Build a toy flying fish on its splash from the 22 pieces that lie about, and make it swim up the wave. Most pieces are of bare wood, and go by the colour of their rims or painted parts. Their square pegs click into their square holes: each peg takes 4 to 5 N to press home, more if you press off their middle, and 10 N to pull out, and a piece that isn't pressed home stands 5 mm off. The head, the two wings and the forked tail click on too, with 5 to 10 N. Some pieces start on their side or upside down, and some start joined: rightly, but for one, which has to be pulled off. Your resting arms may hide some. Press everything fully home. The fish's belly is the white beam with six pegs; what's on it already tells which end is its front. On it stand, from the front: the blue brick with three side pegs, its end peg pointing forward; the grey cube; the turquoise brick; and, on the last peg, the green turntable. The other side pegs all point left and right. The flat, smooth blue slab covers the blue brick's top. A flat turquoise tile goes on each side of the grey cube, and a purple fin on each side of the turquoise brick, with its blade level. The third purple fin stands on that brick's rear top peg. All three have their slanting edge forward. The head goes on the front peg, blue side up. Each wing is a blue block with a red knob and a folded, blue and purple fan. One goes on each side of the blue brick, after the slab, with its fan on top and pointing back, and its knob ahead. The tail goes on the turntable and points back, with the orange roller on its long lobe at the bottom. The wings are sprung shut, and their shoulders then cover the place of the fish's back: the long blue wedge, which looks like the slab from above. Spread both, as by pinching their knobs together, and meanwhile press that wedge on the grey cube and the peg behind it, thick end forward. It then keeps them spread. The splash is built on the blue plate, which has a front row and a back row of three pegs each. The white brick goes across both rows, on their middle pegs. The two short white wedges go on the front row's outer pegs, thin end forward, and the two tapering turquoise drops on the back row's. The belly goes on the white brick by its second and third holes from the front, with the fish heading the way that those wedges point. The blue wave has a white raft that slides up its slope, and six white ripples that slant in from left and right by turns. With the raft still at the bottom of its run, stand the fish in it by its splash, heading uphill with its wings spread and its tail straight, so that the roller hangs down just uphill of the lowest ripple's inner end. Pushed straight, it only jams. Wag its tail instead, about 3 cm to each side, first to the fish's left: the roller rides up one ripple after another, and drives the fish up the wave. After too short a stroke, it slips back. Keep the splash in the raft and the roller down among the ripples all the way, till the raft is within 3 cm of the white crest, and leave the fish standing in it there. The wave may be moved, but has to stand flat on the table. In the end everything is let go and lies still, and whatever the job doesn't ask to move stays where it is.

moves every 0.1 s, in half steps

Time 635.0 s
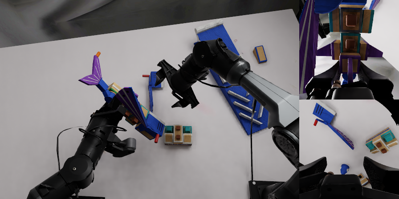C565 R496672331453588501559532426079 L462647317525533591427569495031

R503528546536466477500 L496506499
R501528547536466477500 L496506499
R497530552537466479500 L496506501
R496530554537466479500 L496506501
R493532555539466480500 L496506501
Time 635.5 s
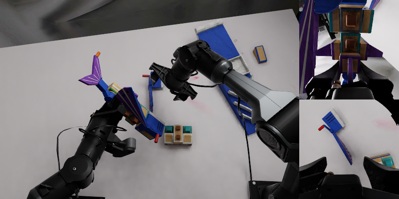C565 R495679339466594510579534449079 L462647317524533591427569494031

R493532557539466480500 L498506499
R488532557539466480500 L498506499
R486534559539466480500 L496506499
R483536562539466480500 L496506501
R481536559536466481500 L496506501
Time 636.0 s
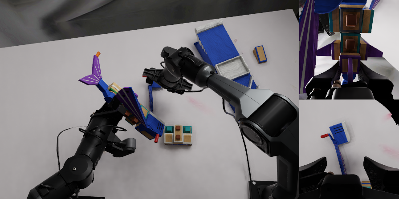C565 R493689348476594523592530476079 L462647317524533591427569494031

R486522546528474487500 L496506501
R486516540525478490500 L498506499
R485512537524480492500 L498506499
R483512536522482493500 L498506499
R484512533520484492500 L496506499
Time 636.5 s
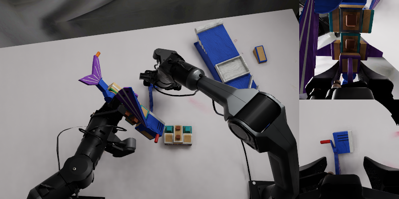C565 R491695353480593531596524490079 L462647317524533591427569494031

R488506530517486493500 L496506501
R492498523514488496500 L496506501
R491496520513490498500 L496506499
R491496520513490498500 L498506499
R488500521513490498500 L498506499
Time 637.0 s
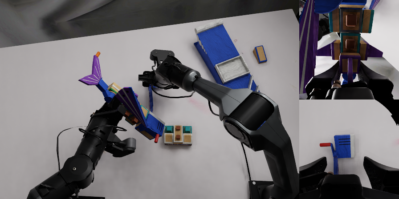C565 R489698356481592535598521497079 L462647317524533591427569494031

R488502521514488496500 L496506501
R489498519513490498500 L496506501
R492494516511492500500 L496506499
R493490514508494501500 L498506499
R493488513508494501500 L498506499
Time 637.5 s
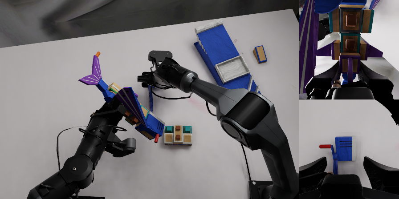C565 R489700358482591537598520500079 L462647317524533591427569494031

R496488511508494501500 L496506501
R497488509508494501500 L496506501
R497488509506496500500 L496506499
R497488509506496500500 L498506499
R497490508506496500500 L498506499
R497490508506496500500 L496506501
R497490508506496500500 L496506501
R497490508506496500500 L496506499
R497490508506496500500 L498506499
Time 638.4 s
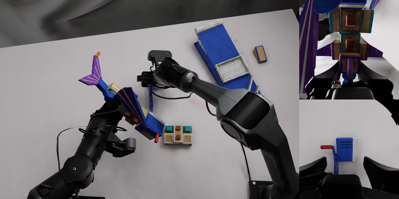C565 R488699358481591538598520501079 L462647317524533591427569494031

R497490508506496500500 L498506499
R498490506504496499500 L496506501
R499492504 L496506501
R499494502 L498506499
R499494502 L498506499
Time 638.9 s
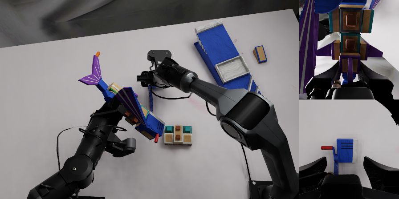C565 R488699359481590539598519503079 L462647317524533591427569494031

R499494504 L496506499
R499494502 L496506501
R499494502 L496506501
R499494502 L498506499
R499494502 L498506499
R499494502 L498506499
R499494502 L496506501
R499494502 L496506499
R495504509501498503500 L496506499
R491516514 L498506499
R490526516 L496506501
R491536514 L496506501
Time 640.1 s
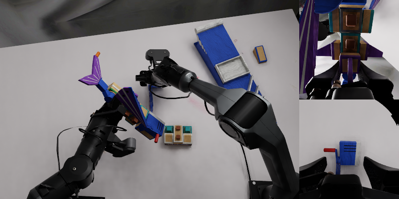C565 R486700360480589540598520505079 L462647317524533591427569494031

R497532509 L496506499
R499528510 L498506499
R499524510 L498506499
R500524511 L498506499
R502520507 L496506501
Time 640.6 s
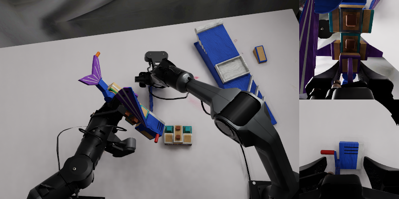C565 R485704362480590539598520506079 L462647317524533591427569494031

R501520509 L496506501
R501522509 L496506499
R501522509 L498506499
R504522508 L498506499
R504516506 L496506499
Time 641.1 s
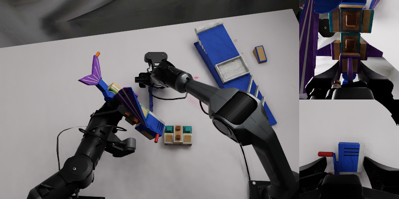C565 R485706362480590539598520506079 L462647317524533591427569494031

R504512506 L496506499
R504510506 L496506501
R502510505 L496506501
R503510503 L498506499
R505510504 L498506499
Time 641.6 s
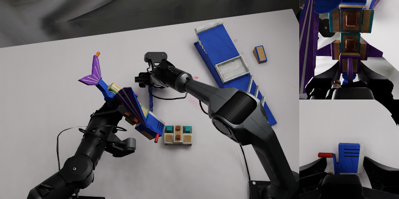C565 R485707363479590540598520506079 L462647317524533591427569494031

R506510502 L498506499
R506510502 L496506499
R506510502 L496506501
R506510502 L497506501
R506510502 L498506499
R504510501 L498506499
R502508501 L496506501
R500506500 L496506499
L498506499
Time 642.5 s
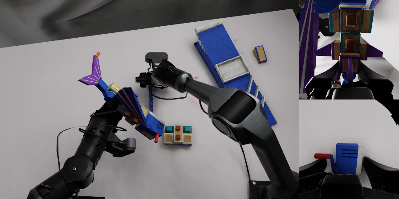C565 R485708363480590539598520505079 L462647317524533591427569494031

L498506499
L496506501
L496506499
R500500500499500502460 L498506499
R500500500499500502460 L498506499
R500500500500500500460 L496506501
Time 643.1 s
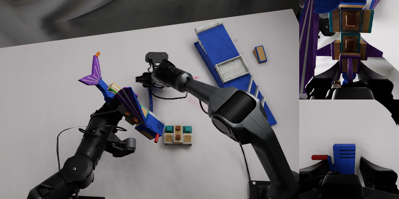C565 R485708363480590539598520505058 L462647317524533591427569494031

R500500500500500500460 L496506501
R501500498500500500460 L498506499
R501500498500500500460 L498506499
R501484498 L499514497494494498490
R501470498 L500522494487488493490
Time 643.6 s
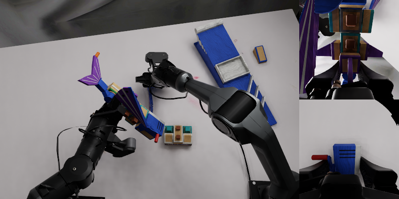C565 R485708363480590539598520505058 L462647317524533591428569494031

R501456498 L503532491479480488490
R501444498 L508540490472474482490
R518436502500504500490 L510542489467468480490
R536434506500506500490 L511542487467466478490
R557434514500512500490 L511538487471470481490
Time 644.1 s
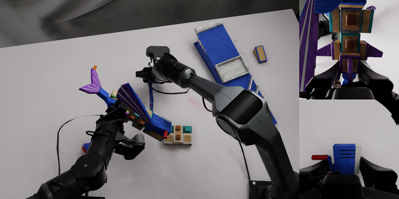C565 R488699365480590539598521503058 L463653315512548587442574467031

R569434516500514500490 L508534488474474484490
R574440513498516499490 L508530490476478485490
R579448511496516499490 L510528491477478486490
R581454510496516499490 L512528489477478486490
R581458510496516499490 L512526489477478488490
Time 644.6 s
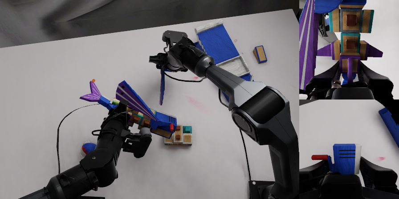C565 R502688370484589542597522492058 L464658313503561579458573446031

R581460510498516499490 L512526489477480488490
R583462510498518499490 L512526489477480486490
R581464510498518499490 L512526489479480486490
R583464510496518499490 L510526489479478486490
R585466511496518499490 L510526491477478486490
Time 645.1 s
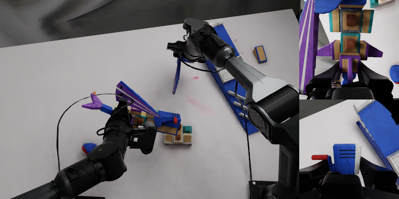C565 R518681374489589544595522479058 L465661310499571570474567431031

R583466510498518499490 L510524491477478486490
R583470512498518499490 L512524491477478486490
R584474515500518500490 L510524491477478486490
R584478515498518499490 L510524491479478486490
R574484511500516500490 L512526489476474485490
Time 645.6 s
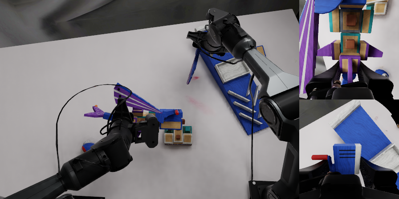C565 R534678379495590544592522468058 L467664308497580559491559420031

R564490510500514500490 L512526489472470482490
R537490502500508500490 L513528488469468479490
R518490498 L515528486467468478490
R503492492 L516528484467468478490
R498492493 L516528484468468476490
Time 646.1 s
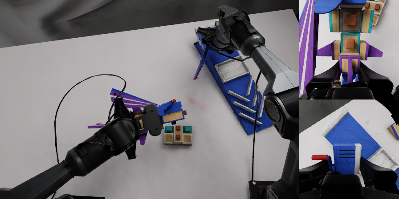C565 R542678381497590544590521462058 L469668305498591541517541411031

R498492493 L515528486470468477490
R498492493 L517526487470468477490
R498492493 L517526487470470477490
R498492493 L518526485469470474490
R498492493 L520526486469468474490
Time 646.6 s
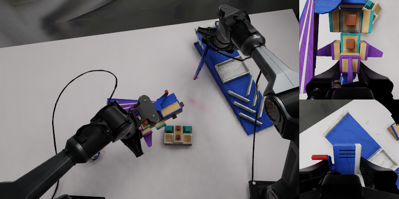C565 R542678381497589545590522462058 L471672302505597522543518412031

R500494494 L520524486469468474490
R500498494 L520524486471468473490
R501502496 L519522488471470473490
R485492478496494505490 L520524486471470473490
R469480462495490509490 L520526486471468473490
